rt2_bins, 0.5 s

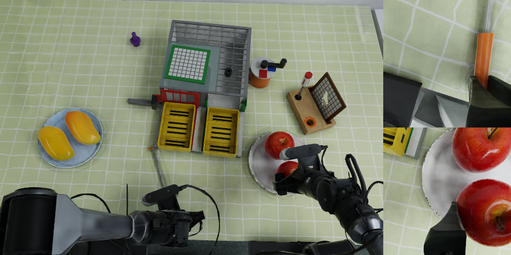R 192 -253 62, 37 9 -93, 22 -98 0, 75. L 69 46 18, 13 5 -99, 35 -94 0, 16. Camera -6 0 850, 38 2 -92, 4 -100 0

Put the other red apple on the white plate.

0 128 128 120 127 128 128 93 128 128 128 128 128 128 255
